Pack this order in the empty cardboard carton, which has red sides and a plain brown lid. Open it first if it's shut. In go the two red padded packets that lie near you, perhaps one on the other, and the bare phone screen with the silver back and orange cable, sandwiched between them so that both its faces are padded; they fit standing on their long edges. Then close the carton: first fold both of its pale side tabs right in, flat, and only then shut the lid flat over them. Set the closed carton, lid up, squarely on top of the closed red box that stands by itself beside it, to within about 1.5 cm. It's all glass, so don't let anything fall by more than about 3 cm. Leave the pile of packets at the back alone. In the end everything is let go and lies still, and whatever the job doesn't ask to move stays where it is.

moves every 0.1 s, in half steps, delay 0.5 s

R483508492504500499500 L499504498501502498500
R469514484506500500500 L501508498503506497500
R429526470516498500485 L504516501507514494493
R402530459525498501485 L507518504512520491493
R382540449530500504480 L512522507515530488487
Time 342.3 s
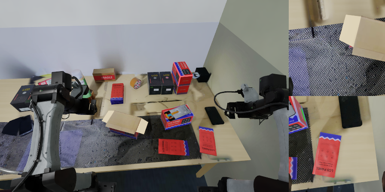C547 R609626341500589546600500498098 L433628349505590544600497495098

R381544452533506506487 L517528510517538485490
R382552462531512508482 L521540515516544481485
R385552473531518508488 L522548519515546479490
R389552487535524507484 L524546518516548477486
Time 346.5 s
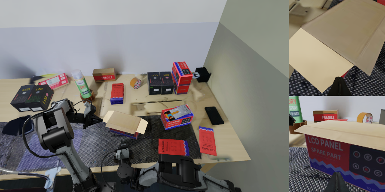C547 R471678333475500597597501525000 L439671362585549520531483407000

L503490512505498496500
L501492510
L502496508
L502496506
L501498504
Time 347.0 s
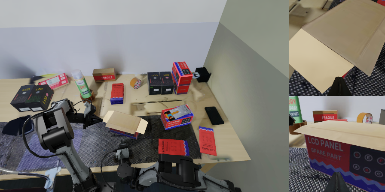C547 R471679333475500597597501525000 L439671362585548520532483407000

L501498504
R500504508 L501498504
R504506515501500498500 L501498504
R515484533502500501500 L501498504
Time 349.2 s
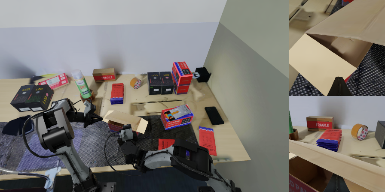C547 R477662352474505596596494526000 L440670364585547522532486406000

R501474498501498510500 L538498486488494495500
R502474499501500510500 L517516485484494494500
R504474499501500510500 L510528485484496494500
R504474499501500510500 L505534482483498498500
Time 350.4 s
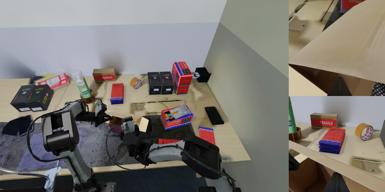C547 R477658355469509595595497532000 L454672366586546522532484407000

R506474498500502508500 L495548474482502511500
R504474499500500508500 L495548474482502511500
R504474499502500508500 L495548474484502511500
R504472499503502510500 L495548474484502511500
R506472498503502510500 L495548474482502511500
R504472499503502510500 L495548472482502511500
R504472499503500510500 L495548474484502511500
R504472499503500510500 L495548474484502511500
R504472499503500510500 L495548474482502511500
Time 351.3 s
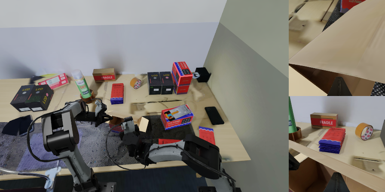C547 R477658355469509595595497532000 L454672366586546522532484407000

R506474498500502508500 L495548474482502511500
R506474498500502508500 L495548474484502511500
R506472498502502508500 L495548474484502511500
R504470499503502510500 L496548472482502511500
R504472499503500510500 L495548474482502511500
R504472499503500510500 L495548474482502511500
R504472499503500510500 L495548474482502511500
R506472498503502510500 L495548474484502511500
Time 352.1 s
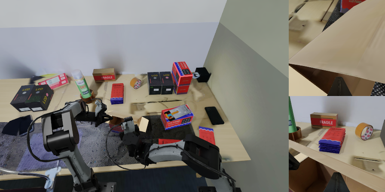C547 R477659355469510595595497532000 L454672366586546522532484407000

R506472498503502510500 L495548474484502511500
R506472498503502510500 L495548474482502511500
R504472499503500510500 L495548472482502511500
R516472506498496507500 L495548474482502511500
R528474513493492504500 L495548474484502511500
R535442544486482504500 L495548474484502511500
R533412568483472507500 L495548474482502511500
R530410587481466505500 L495548472482502511500
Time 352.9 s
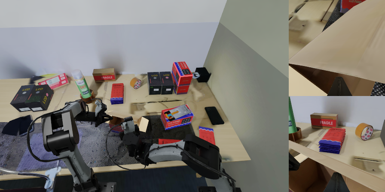C547 R477658355469509595595497532000 L454672366586546522532484407000

R519416592478460504500 L495548474482502511500
R508476591469458494500 L495548474482502511500
R500530591463458487500 L495548474482502511500
R496548584465464487500 L495548474484502511500
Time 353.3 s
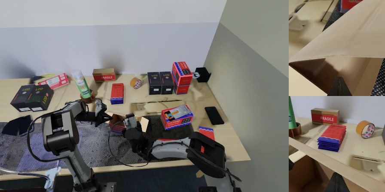C547 R482657362464519591592494538000 L454672366586546522532484407000

R496566578467472484500 L495548474482502511500
R496568561476478488500 L495548472482502511500
R493558552486484495500 L495548474482502511500
R496552530493488498500 L495548474482502511500
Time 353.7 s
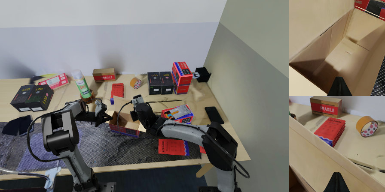C547 R488652379455534583587497549000 L454672366586546522532484407000

R501552512493492498500 L495548474482502511500
R497524505498494501500 L495548474484502511500
R493500504503496503500 L495548474482502511500
R494498502 L495548472482502511500
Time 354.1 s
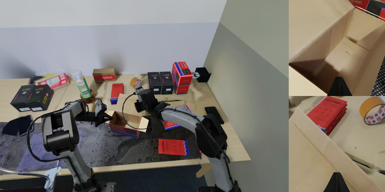C547 R491663395451552570582499558000 L454672366586546522532484407000

L495548474482502511500
R498504501 L495548474484502511500
R498504501 L495548474484502511500
R498504501 L495548472482502511500
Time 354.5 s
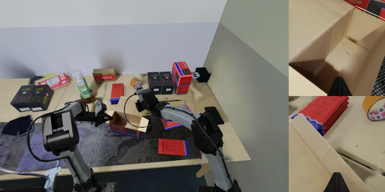C547 R491667397449553568580500560000 L454672366586546522532484407000

R498506499 L495548472482502511500
R500506500 L495548474482502511500
R499508498 L495548474482502511500
R499508498 L495548474484502511500
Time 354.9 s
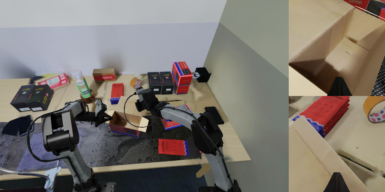C547 R491666397448552568580500560000 L454672366586546522532484407000

R502508499 L495548474482502511500
R500508500 L495548472482502511500
R499508498 L495548472482502511500
R500508500 L495548474482502511500
R502508499 L495548474484502511500
R502508499 L495548474484502511500
R500508500 L495548472482502511500
R502508499 L495548472482502511500
R502508499 L495548472482502511500
R502508499 L495548474482502511500
R502506499 L495548474482502511500
R502506499 L495548474484502511500
R500508500 L495548474484502511500
R502506499 L495548472482502511500
R502508499 L495548472482502511500
R501506498 L495548474482502511500
R502506499 L495548472482502511500
R508464490503500503500 L499532480489502505500
R516420481506500507500 L504516484492500500500
R536400463505498505514 L501510489496500501500
R552382448505496505506 L498506494499502502500
R577392448505478495508 L498482494503502503500
R595420453502460483500 L499458496505500505500
R599436467504446476516 L510448483514502513514
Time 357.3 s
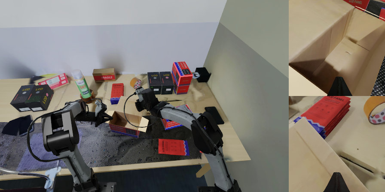C547 R490666397448552568579500561000 L454672366586546522532484407000

R590436473510438475511 L520440468522504519507
R573468472505430474516 L543442451538506525511
R564486476501424473512 L555458442549508528505
R566480476503422474517 L563468433549508528515
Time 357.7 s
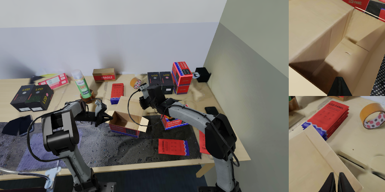C547 R501651391445553564575499566011 L454671366586545521532483407000

R569482479506422476511 L563472433547506527511
R570482477506422478516 L561476436545504527515
R571476480511422480512 L560482438545502527510
R577474487523422479517 L555484442545498529515
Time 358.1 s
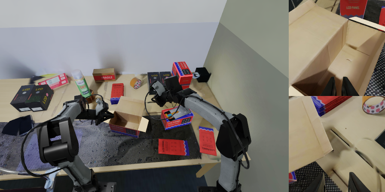C547 R520651388441568543553494584033 L460661362583548529528510404014

R583480492535424478512 L552486446547496529511
R588460486551426474516 L547488452550496530515
R589440478560428471511 L542490457553494533510
R579472472545434469514 L539488462555492533515
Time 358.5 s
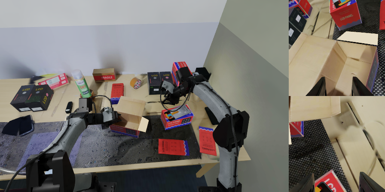C547 R535650384442580515521497598054 L474653353579547539516546413033

R569500465530440465509 L537482467559490534511
R530542465505458474505 L532482475560488531514
R498574471485474481500 L528482482560486531510
R494554479485486490500 L511492495549482526508
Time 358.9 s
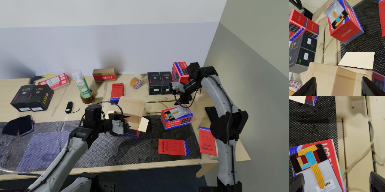C547 R550648383448585510486480597076 L487646342578542546502572431052

R493536483488492495500 L497498505537480523500
R493520483491494496500 L485506514523480516500
R495512481493496498500 L484510517512484513500
R493510483493496498500 L482510517506486509500
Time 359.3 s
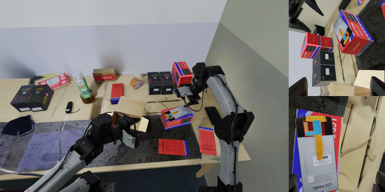C547 R557651381456590507462474589085 L500639333578534553490590458071

R495510481493496498500 L485508512506488507500
R494506485493496498500 L484504509505490505500
R493506483493498498500 L486504508505490503500
R492504488 L486504508503492503500
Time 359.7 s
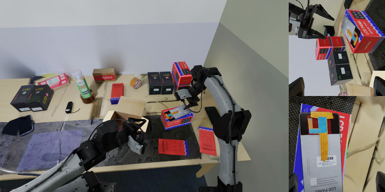C547 R557654381457590504460477588085 L502637332574531560484594471074

R492504488 L486504508503492503500
R494504485495498497500 L486504508503492503500
R494504487 L486504508503492503500
R494504485495498497500 L486504508503492503500
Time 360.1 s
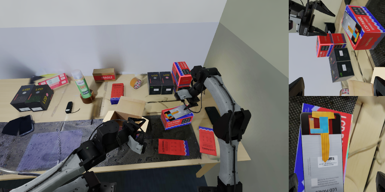C547 R557655380457590503459477588085 L502637332573531561483594471074

R494504485495498497500 L486504508503492503500
R494504485493498498500 L486504508503492503500
R494504485493498498500 L488504508503492503500
R492504488 L489506505501494502500
R492502488 L493508504
R492502488 L494510502
R492502488 L494510502
R492502488 L496510501
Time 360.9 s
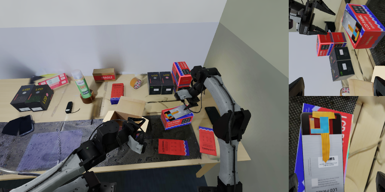C547 R557655380457590503459478588085 L501637333572531562483594472074

R492502488 L496510501
R492502488 L496510501
R493502489 L494510502
R496502493 L494510502
L496510501
L496510501
L496510501
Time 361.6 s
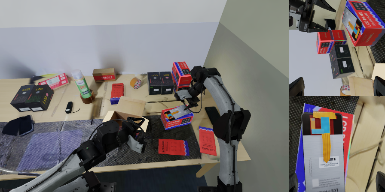C547 R557655380457590502459479589085 L501638333571531563483595472074

R498514499496500499500 L494510502
R494528500493500498500 L494510502
R488560495482498497500 L496510501
R482590488473498493500 L496510501
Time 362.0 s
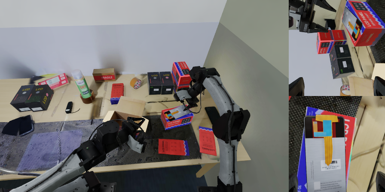C547 R556655379458591501458479588085 L501638333571531563483595472074

R477598485468498496500 L496510501
R472590483468500498500 L494510502
R477566485475502501500 L494510502
R479550485480502501500 L496510501
R487506489493502504500 L496510501
R489470491504504507500 L496510501
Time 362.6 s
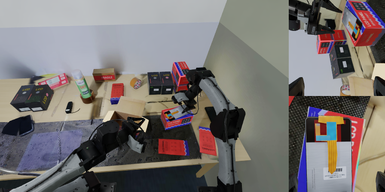C547 R553665378460591491455490589085 L501638333571531563483594472074

R498480492503504503500 L494510502
R502494491500502500500 L494510502
R501494498 L496510501
R500490500 L496510501
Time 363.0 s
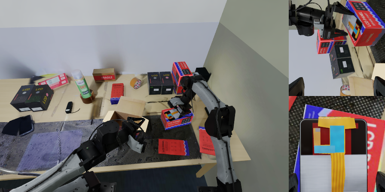C547 R551674377462591482455498589085 L501638333571531563483594472074

R500490500 L496510501
R500490500 L494510502
R500490500 L494510502
R500490500 L496510501
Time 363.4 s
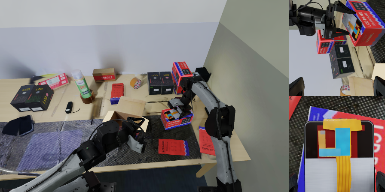C547 R551674375462590481455500589085 L501638333571531563483594472074

R500490500 L496510501
R500488500 L496510501
R500488500 L496510501
R500488500 L494510502
R500488500 L494510502
R500488500 L496510501
R500490500 L496510501
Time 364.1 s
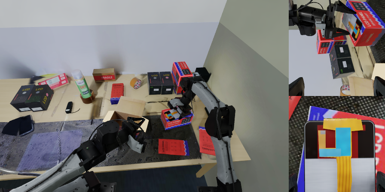C547 R551675375462590481455500589085 L501638333571531563483594472074

R501492502 L496510501
R501492502 L494510502
R501492502 L494510502
R501492502 L496510501
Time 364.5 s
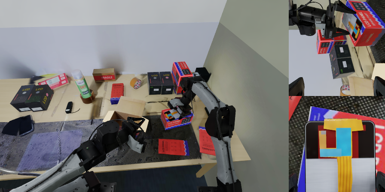C547 R551674375462591481455500589085 L501638333571531563483594472074

R501492502 L496510501
R501492502 L496510501
R501492502 L496510501
R501492502 L494510502
R501494502 L494510502
R501496502 L496510501
L496510501
L496510501
R500504500 L494510502
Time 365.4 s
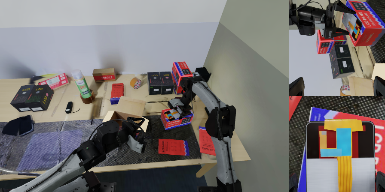C547 R551674375462591481455500589085 L501638333571531563483594472074

R501508502 L494510502
R500510500 L496510501
R499512498 L496510501
R499510498 L496510501
R501508498 L494510502
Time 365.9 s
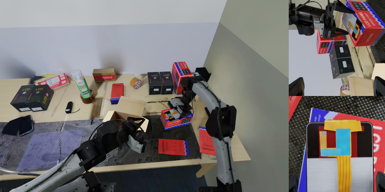C547 R551673375462591482455498590085 L501638333571531563483594472074

R499508498 L494510502
R500508500 L496510501
R500506500 L496510501
R500506500 L494510502
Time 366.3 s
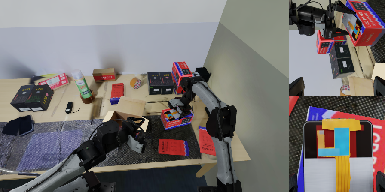C547 R551674375461591483456498590085 L501638333571531563483594472074

R500506500 L496510501
R500506500 L496510501
R500506500 L496510501
R500506500 L494510502
R500506500 L494510502
R500506500 L496508501
R500506500 L496510501
R500506500 L496508501
R500504500 L494510502
R499504498 L494508502
R500504500 L496510501
R500506500 L496510501
L496510501
R500504500 L494510502
R500504500 L494510502
R500504500 L496510501
R500504500 L496510501
L496510501
R500504500 L494508502
R499496504 L494510502
R498488509498496501500 L496508501
R498494507498498501500 L496510501
R500508500494500500500 L496510501
R507512504496500499500 L494510502
R514508513 L494508502
R514508515 L496510501
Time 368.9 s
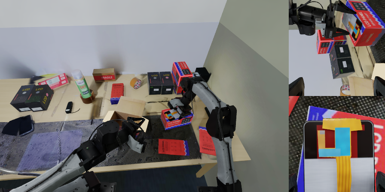C547 R551673376462591483456498590085 L501638333571531563483594472074

R512510513 L496508501
R510514506 L496508501
R506514500496500499500 L496510501
R506514498 L494510502
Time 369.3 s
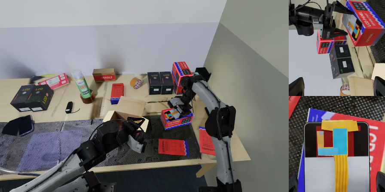C547 R551673376462591482455499590085 L501638333571531563483594472074

R506514498 L496510501
R506514500 L496510501
R506514500 L494510502
R506514500 L496508501
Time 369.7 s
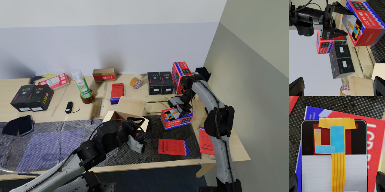C547 R551673377462591482455499589085 L501638333571531563483594472074

R506514500 L496510501
R506514500 L496510501
R506512500 L496510501
R506510500 L496510501
R506510500 L496510501
R506510500 L496510501
R506510500 L496508501
R506508500 L498504501
R504504501
R504502501
R504502501
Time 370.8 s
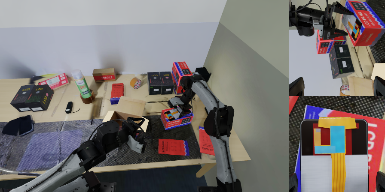C547 R551674377462591481455500589085 L501638333571532563483594472074

R504502501
R504502501
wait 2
R504502501
R504502501
